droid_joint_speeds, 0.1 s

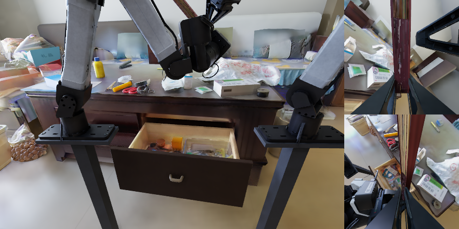R joints 47 74 85 -64 1 -5, 219 -76 810, 42 43 -80, 77 -63 6, 9. L joints -80 111 51 70 -58 -39, 216 -108 741, 92 -37 10, -32 -59 74, 21. Camera -408 1 801, 89 7 -45, 6 -100 -3

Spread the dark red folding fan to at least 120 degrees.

[-0.02, 0.02, 0.02, -0.02, -0.05, -0.01, 0.92, 0.00, -0.05, -0.01, -0.03, 0.01, -0.01, 0.88]
